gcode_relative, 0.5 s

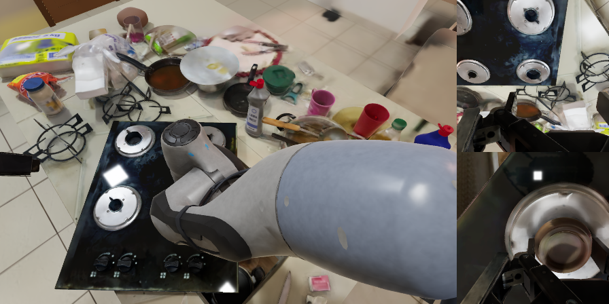R 406 86 76, -2 -2 -100, -72 70 0, 64. L 346 375 394, 46 -2 -89, 0 100 -2, 88. Camera 150 0 764, 54 2 -84, 4 -100 0

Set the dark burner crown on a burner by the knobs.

T1 G91 G1 X0.6 Y0.1 Z0.5 A0.0 B-0.2 C0.0 S88.0
